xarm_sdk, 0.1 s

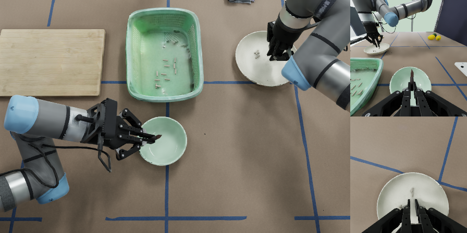R 670 -331 40, 0 -2 -100, -96 -26 0, 16. L 393 39 79, -2 -82 -58, -100 2 0, 11. Camera 189 -18 796, 35 -1 -94, -1 -100 1
right.set_servo_cartesian([670.4, -330.7, 39.9, -180.0, -0.9, -74.8])
right.set_gripper_position(156)
left.set_servo_cartesian([393.4, 38.6, 78.7, 179.5, -54.9, -90.5])
left.set_gripper_position(102)

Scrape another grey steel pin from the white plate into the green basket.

right.set_servo_cartesian([668.3, -330.8, 35.7, -180.0, -1.0, -75.1])
right.set_gripper_position(154)
left.set_servo_cartesian([393.3, 38.6, 78.8, 179.6, -54.9, -90.6])
left.set_gripper_position(2)
